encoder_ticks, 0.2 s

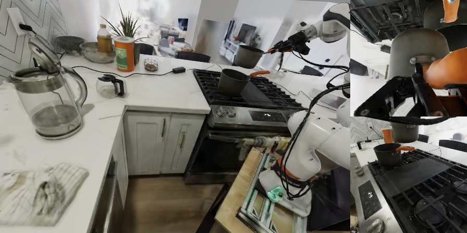R joints 71 -53 -103 -56 -1 84 -82, 556 383 319, -45 62 -64, -81 -59 0, 29. Camera -642 217 467, 64 45 -62, 66 -74 15
2851,1446,876,1414,2042,2999,1112,29

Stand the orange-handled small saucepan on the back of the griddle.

2874,1431,851,1456,2021,3062,1150,0
